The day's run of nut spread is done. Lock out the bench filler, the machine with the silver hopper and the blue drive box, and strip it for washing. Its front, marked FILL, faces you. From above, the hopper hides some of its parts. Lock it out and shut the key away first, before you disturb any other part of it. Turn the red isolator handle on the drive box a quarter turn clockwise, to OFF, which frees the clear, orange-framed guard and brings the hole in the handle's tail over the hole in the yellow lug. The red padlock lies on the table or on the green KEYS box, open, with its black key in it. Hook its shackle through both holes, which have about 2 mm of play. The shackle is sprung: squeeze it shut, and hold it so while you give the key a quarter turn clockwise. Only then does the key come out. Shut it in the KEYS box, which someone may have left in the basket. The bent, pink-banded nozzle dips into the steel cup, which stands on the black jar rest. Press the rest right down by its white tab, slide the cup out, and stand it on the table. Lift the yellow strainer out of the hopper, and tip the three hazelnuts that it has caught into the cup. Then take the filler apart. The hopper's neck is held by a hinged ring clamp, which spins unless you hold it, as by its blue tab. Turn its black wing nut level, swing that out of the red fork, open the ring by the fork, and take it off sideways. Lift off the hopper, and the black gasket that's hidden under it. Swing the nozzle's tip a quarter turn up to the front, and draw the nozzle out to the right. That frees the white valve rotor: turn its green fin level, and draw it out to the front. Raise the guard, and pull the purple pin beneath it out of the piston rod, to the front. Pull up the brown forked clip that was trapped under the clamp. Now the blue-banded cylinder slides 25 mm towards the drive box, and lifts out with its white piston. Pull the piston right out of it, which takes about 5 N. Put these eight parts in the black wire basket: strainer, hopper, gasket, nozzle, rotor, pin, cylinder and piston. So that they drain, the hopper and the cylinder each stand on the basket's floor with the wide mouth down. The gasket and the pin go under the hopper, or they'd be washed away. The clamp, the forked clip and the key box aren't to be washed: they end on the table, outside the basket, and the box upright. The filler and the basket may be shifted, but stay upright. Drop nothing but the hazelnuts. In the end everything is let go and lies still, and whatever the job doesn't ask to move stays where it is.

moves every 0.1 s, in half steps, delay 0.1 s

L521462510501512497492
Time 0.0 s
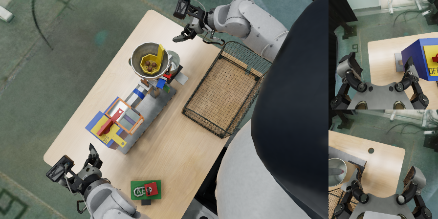C578 R512723377424561522529502596121e617679307 L431712257438557554566500575121e535677176

L544424521501522497492
L553402527501524502482
L559410530501522502486
L558444542498514501476
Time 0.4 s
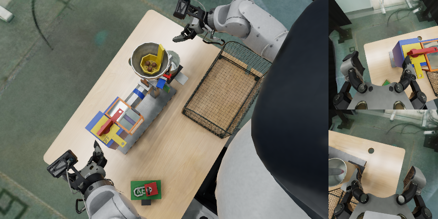C578 R512723377424561522529502596121e617679307 L440698261447558562575498566105e535676174

L551474552494506502483
L549488556496502501490
L532488539
L524492532499504498500
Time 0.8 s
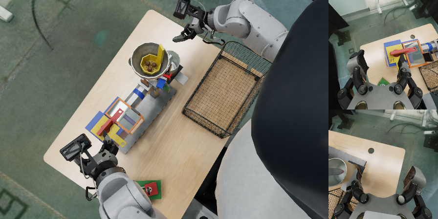C578 R512723377424561522529502596121e617679307 L450693269449560562578501563085e535677176

L519494531497504495500
L518490534
L514494527498502497500
L515498521
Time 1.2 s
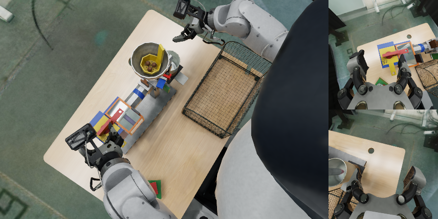C578 R512723377424561522529502596121e617679307 L453692275452562562579501561085e535678180

L511496519
L510498515499502498500
L507498514
L507498514499502498500
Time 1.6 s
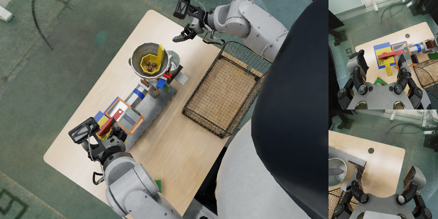C578 R512723377424561522529502596121e617679307 L455692278453563561580501561085e534678182

L509498516
L504498509
L503498505
hold
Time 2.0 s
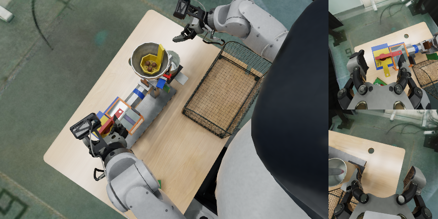C578 R512723377424561522529502596121e617679307 L456691280454564562580500560085e533678184

hold
L497526509
L493546517501500497500
L495542513
L495526511
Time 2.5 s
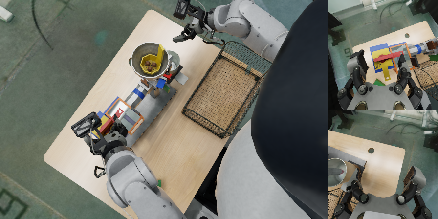C578 R512723377424561522529502596121e617679307 L455697282454564561580500560085e533679184

L495522511
L497528509
L496526508
L496516505
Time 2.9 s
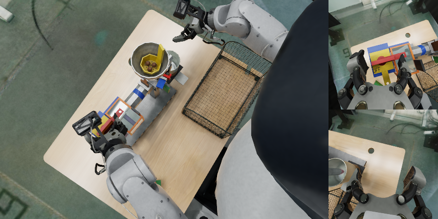C578 R512723377424561522529502596121e617679307 L454702283454564562580499560085e533679185

L499506503500500500460
L499498503501500502460
L501498502500500500460
L502498503502502499460
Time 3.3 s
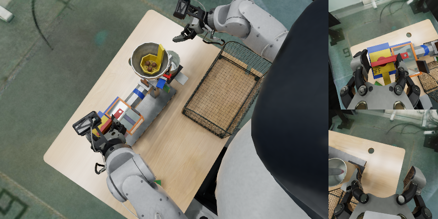C578 R512723377424561522529502596121e617679307 L454703283454565561580500560071e533679185

L502500503502502499460
L502500503502500499460
L505498504502516499490
L506498505502532499490
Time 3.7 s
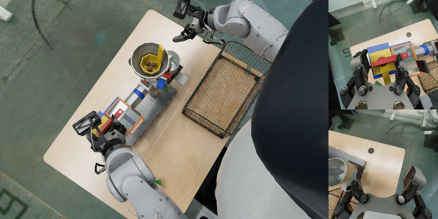C578 R512723377424561522529502596121e617679307 L454703283455565562581500559071e532678184

L506498505503538501490
L506500508503536501490
L507500507502536499490
L505502504500536500460
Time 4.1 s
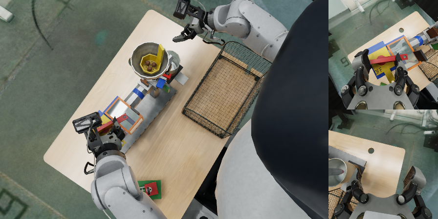C578 R512723377424561522529502596121e617679307 L456703284472564572593499536066e524678180

L505502504500538500460
L507502503500538500460
L507502503500538500490
L508502504500536500490
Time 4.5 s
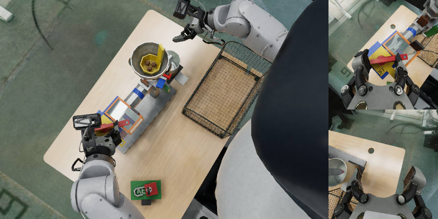C578 R512723377424561522529502596121e617679307 L457703284492564576599500510066e513675177

L508502504500536500490
L509502503500538500490e423466483
L509502503500538500490e417458482
L510502500500538500490
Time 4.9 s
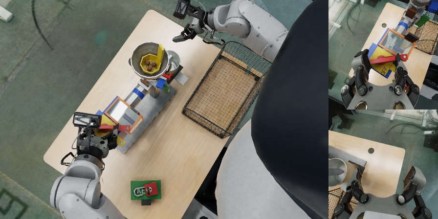C578 R512723377424561522529502596121e617679307 L458703284512564576599500485066e501670176

L510502500500540500490
L510502500500540500490e391414483
L510502500498538501490
L512504499498538501490
